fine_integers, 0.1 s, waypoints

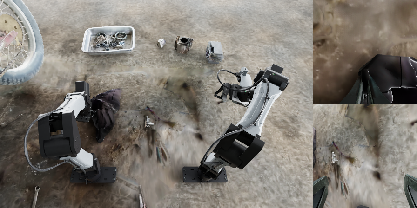R 261 -324 270, 44 38 -81, 0 -91 -42, 98. L 282 343 64, 20 31 -93, 98 -5 20, 9. Camera -200 -9 923, 54 -2 -84, -1 -100 2
26055,-32363,27009,-26452,1376,-6201,9784,28177,34301,6449,-21392,-21096,-5688,876

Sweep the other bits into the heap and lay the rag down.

26098,-32310,27042,-26394,1382,-6160,9754,27526,34093,4877,-21597,-20687,-4974,0
